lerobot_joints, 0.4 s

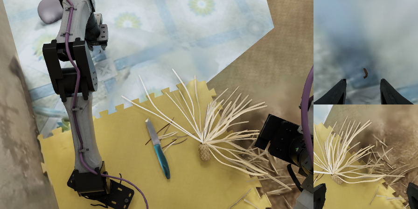R joints -14 74 91 -80 -6 -12, 270 -206 303, 46 -1 -89, 0 -100 1, 90. L joints 29 148 132 -75 0 1, 429 404 27, -1 0 -100, 49 -87 0, 39. Camera 63 3 805, 30 14 -94, 41 -91 0
{"right_j1.pos": -13.6, "right_j2.pos": 73.8, "right_j3.pos": 90.8, "right_j4.pos": -79.9, "right_j5.pos": -6.0, "right_j6.pos": -11.9, "right_grip.pos": 100, "left_j1.pos": 29.2, "left_j2.pos": 147.7, "left_j3.pos": 132.5, "left_j4.pos": -75.1, "left_j5.pos": 0.0, "left_j6.pos": 0.6, "left_grip.pos": 44}

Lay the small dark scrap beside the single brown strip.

{"right_j1.pos": -13.6, "right_j2.pos": 73.8, "right_j3.pos": 90.8, "right_j4.pos": -79.9, "right_j5.pos": -6.0, "right_j6.pos": -11.9, "right_grip.pos": 100, "left_j1.pos": 29.1, "left_j2.pos": 147.9, "left_j3.pos": 130.2, "left_j4.pos": -73.4, "left_j5.pos": -0.1, "left_j6.pos": -0.2, "left_grip.pos": 45}
